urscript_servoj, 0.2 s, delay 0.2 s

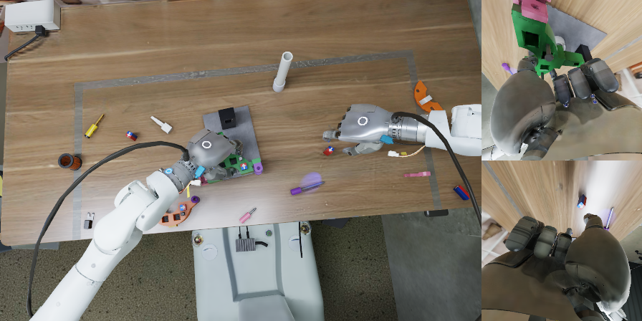R joints -21 -67 -40 -82 -34 60 18, 484 -241 113, 2 3 -100, -68 -73 -4, 37, tips -56 -138 236, -56 -184 236, -27 -142 136, -6 -143 132, 16 -145 128. L joints 42 51 36 -113 33 -4 -26, 472 33 92, -8 -28 -96, 93 -37 3, 32, tips -48 149 226, -49 191 228, -21 153 128, -1 156 123, 20 157 118. Camera 347 29 888, 16 -2 -99, -11 -99 0
servoj([-0.3679, -1.1647, -0.7041, -1.4228, -0.5968, 1.0393, 0.3143]) # right
rq_move(156) # right
set_thumb([-0.056, -0.138, 0.236]) # right
set_index([-0.056, -0.184, 0.236]) # right
set_middle([-0.027, -0.142, 0.136]) # right
set_ring([-0.006, -0.143, 0.132]) # right
set_little([0.016, -0.145, 0.128]) # right
servoj([0.7319, 0.8924, 0.6304, -1.9762, 0.5754, -0.0775, -0.4593]) # left
rq_move(169) # left
set_thumb([-0.048, 0.149, 0.226]) # left
set_index([-0.049, 0.191, 0.228]) # left
set_middle([-0.021, 0.153, 0.128]) # left
set_ring([-0.001, 0.156, 0.123]) # left
set_little([0.020, 0.157, 0.118]) # left

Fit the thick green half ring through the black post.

rq_move(158) # right
set_index([-0.056, -0.185, 0.236]) # right
servoj([0.6583, 0.8336, 0.6868, -1.9381, 0.6061, -0.0944, -0.5076]) # left
rq_move(204) # left
